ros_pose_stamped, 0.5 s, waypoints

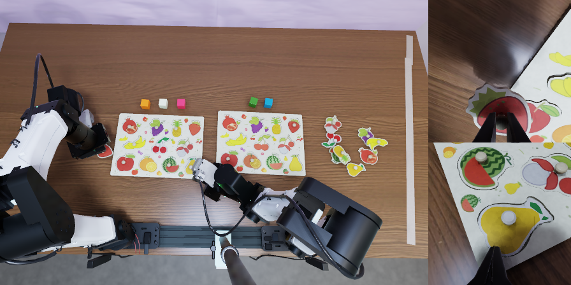R 184 39 18, 36 70 -61, 90 -44 2, 0. L 251 339 67, -3 -1 -100, 48 -88 0, 11. Camera 60 0 795, 29 -1 -96, 1 -100 1
right_pose: {position: {x: 0.1838, y: 0.0390, z: 0.0184}, orientation: {x: -0.762, y: -0.477, z: -0.377, w: 0.226}}
right_gripper: {position: 0.0000}
left_pose: {position: {x: 0.2505, y: 0.3386, z: 0.0673}, orientation: {x: 0.969, y: 0.248, z: -0.014, w: 0.002}}
left_gripper: {position: 0.0108}

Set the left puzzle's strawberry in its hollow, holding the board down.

right_pose: {position: {x: 0.1763, y: 0.0286, z: 0.0031}, orientation: {x: -0.776, y: -0.484, z: -0.345, w: 0.212}}
left_pose: {position: {x: 0.3089, y: 0.1764, z: 0.0741}, orientation: {x: 0.972, y: -0.237, z: 0.009, w: -0.003}}
left_gripper: {position: 0.0040}
